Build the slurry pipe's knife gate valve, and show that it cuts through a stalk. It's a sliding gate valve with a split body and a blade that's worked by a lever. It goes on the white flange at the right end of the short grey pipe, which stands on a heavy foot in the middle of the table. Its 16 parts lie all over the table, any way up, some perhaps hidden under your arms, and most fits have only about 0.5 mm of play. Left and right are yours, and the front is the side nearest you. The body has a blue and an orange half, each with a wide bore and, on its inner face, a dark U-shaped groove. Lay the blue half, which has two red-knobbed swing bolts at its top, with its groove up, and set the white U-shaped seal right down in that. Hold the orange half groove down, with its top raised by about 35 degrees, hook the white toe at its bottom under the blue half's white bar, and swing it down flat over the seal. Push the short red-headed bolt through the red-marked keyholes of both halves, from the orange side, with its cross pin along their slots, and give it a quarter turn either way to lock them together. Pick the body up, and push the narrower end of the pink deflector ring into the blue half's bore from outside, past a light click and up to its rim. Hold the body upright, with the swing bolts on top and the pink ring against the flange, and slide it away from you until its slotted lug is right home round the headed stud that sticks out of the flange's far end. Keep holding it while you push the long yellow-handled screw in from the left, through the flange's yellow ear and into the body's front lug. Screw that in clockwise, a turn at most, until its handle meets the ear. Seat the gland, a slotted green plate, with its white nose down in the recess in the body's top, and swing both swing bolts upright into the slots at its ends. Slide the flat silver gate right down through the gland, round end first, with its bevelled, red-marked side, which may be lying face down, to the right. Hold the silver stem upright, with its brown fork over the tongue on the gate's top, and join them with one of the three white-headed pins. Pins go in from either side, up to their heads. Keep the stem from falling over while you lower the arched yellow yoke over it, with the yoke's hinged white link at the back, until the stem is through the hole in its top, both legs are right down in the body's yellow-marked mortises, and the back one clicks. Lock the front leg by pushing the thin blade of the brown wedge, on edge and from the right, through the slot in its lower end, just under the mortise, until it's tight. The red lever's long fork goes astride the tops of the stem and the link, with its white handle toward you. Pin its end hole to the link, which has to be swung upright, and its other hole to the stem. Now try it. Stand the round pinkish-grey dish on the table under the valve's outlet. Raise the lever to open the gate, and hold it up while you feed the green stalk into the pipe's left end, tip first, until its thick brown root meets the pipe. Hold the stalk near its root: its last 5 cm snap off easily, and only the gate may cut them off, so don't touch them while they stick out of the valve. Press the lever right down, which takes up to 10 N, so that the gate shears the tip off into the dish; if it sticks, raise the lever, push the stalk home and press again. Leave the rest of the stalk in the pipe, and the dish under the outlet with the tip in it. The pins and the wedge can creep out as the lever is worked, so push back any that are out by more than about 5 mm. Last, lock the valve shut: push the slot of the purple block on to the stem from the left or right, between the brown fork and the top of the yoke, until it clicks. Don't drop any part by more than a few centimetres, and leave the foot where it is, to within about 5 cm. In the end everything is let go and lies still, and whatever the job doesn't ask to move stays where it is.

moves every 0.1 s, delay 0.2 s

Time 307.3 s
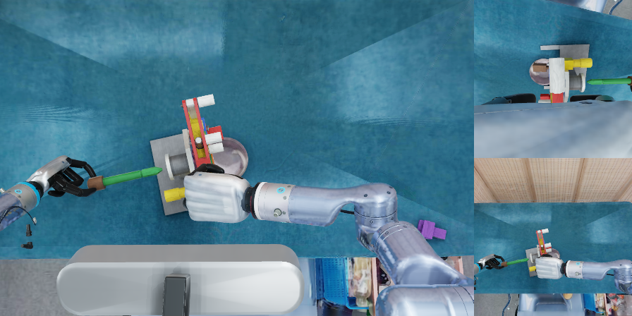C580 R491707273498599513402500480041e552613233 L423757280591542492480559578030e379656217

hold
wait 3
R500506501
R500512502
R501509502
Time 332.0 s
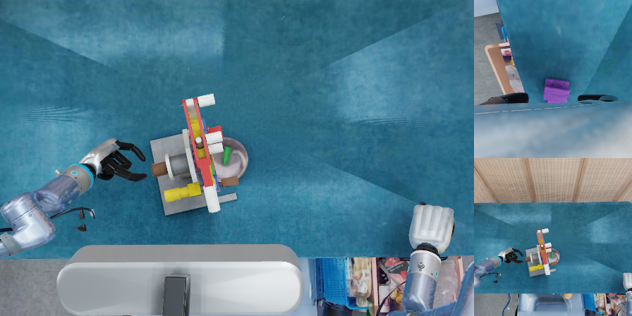C580 R611771257513599494516504599059e600675229 L450753289591540493481558579047e384665228

R507504501502504498500
R503501501
hold
hold
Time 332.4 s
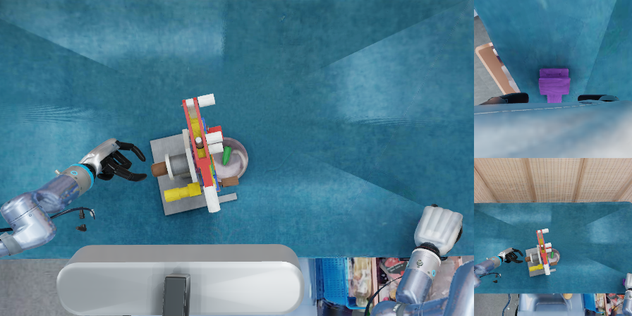C580 R616775256516599496528500596059e599683228 L450753289591540493481558579047e384665228

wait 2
R501506500
R501512499499499500500
R501514499
R501511499
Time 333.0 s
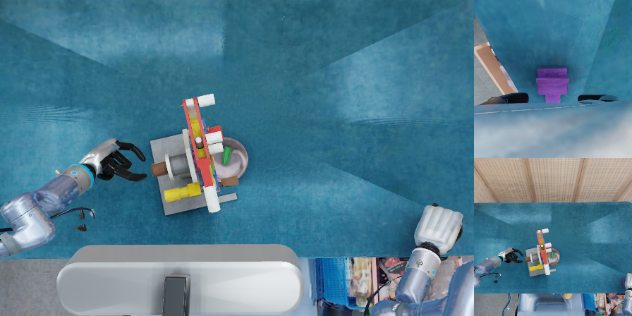C580 R617777256517598496528499596059e599684227 L450753289591540493481558579047e384665228

R501509499
R500506500
R500505500
R500506500500499501500
